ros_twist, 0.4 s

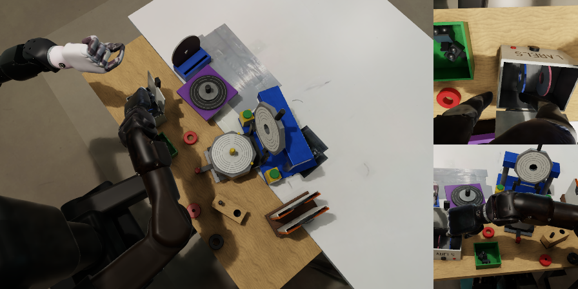R 381 204 97, 10 5 -99, -9 99 5, 28, tips -19 83 181, -20 130 191, -27 87 128, -44 92 126, -64 97 121. L 423 298 294, 100 8 0, 7 -96 26, 0, tips -2 112 160, -3 141 166, 13 111 115, 30 104 112, 46 110 111. Camera 399 -187 917, 13 24 -96, 85 -52 -1

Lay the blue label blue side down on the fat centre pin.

right_twist: {linear: {x: 0.003, y: 0.034, z: -0.022}, angular: {x: -0.07, y: -0.09, z: 0.04}}
right_gripper: {position: 0.028}
right_thumb: {thumb_x: 0.000, thumb_y: 0.000, thumb_z: 0.000}
right_index: {index_x: 0.000, index_y: 0.000, index_z: 0.000}
right_middle: {middle_x: 0.000, middle_y: 0.000, middle_z: 0.000}
right_ring: {ring_x: 0.000, ring_y: 0.000, ring_z: 0.000}
right_little: {little_x: 0.000, little_y: 0.000, little_z: 0.000}
left_twist: {linear: {x: 0.000, y: 0.000, z: 0.000}, angular: {x: 0.00, y: 0.00, z: 0.00}}
left_gripper: {position: 0.000}
left_thumb: {thumb_x: 0.000, thumb_y: 0.000, thumb_z: 0.000}
left_index: {index_x: 0.000, index_y: 0.000, index_z: 0.000}
left_middle: {middle_x: 0.000, middle_y: 0.000, middle_z: 0.000}
left_ring: {ring_x: 0.000, ring_y: 0.000, ring_z: 0.000}
left_little: {little_x: 0.000, little_y: 0.000, little_z: 0.000}
